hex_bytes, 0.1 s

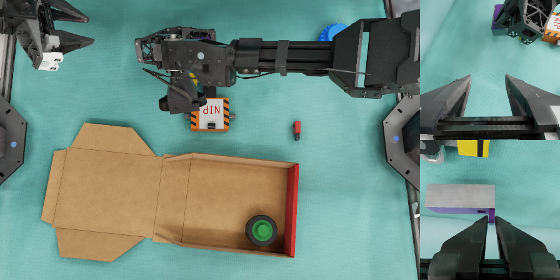R -51 718 370, -4 85 53, -99 4 -13, 7. L -216 634 349, 79 57 23, 28 0 -96, 40. Camera 786, 2 98 22, 100 -2 0

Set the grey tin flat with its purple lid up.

80584A8307B976F7C4FFF800800800800800800639
